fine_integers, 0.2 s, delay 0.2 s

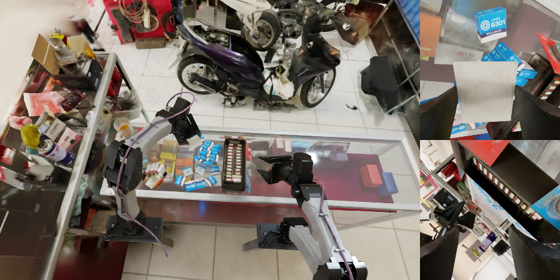R 251 -198 153, 65 40 -64, -70 -2 -72, 55. L 383 99 102, 33 -25 -91, 41 -83 38, 62. Camera -104 10 1003, 47 1 -88, 5 -100 1
25145,-19824,15271,-17694,14557,-3456,5516,38306,9881,10200,27003,6789,3701,6181

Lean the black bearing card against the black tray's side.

25143,-19823,15266,-17704,14556,-3446,5592,37923,3429,17534,23530,7371,1161,2008
